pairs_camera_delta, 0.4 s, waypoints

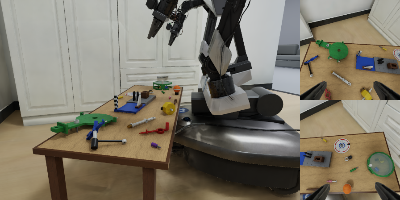R 137 -382 1303, -38 89 24, 21 -17 96, 69. L 8 -247 727, -45 78 44, 21 -38 90, 71. Camera 600, 0 -97 -25

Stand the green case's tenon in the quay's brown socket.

R: position x=-43 y=+35 z=-8 rotation rx=-0.5 ry=+4.2 rz=-21.4 grip=-6 | L: position x=-21 y=+28 z=+26 rotation rx=-10.4 ry=+6.3 rz=-19.5 grip=-6
